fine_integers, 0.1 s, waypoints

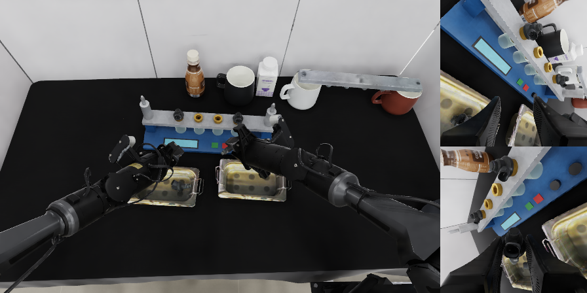R 347 -81 131, 59 48 -64, -47 -44 -77, 27. L 338 67 119, 64 -46 -61, 26 -62 74, 38. Camera -1 -10 755, 49 -5 -87, -7 -100 2
34663,-8070,13092,-21120,9515,-4819,2719,33776,6748,11860,22302,6694,6991,3799

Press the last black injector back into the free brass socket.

37207,-6785,16673,-21306,6402,-8907,0,32857,6990,12824,21563,9383,3633,3881
